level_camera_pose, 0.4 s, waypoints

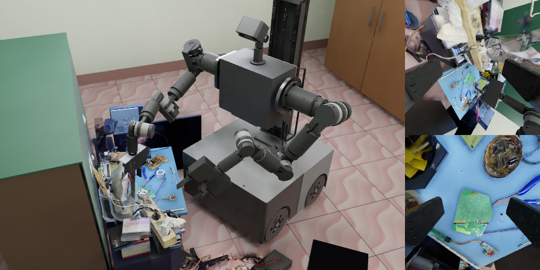R -325 1253 1461, -9 100 4, 52 1 86, 84. L -59 1102 1211, -74 67 -3, -67 -74 -4, 86. Base. Camera 1324, 0 56 83, 100 0 0
R419813615491600504552501586084 L485776553426567497433426496086 B500500500

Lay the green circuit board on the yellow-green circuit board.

R417813616492600505554500584085 L485775553426567497433426496086
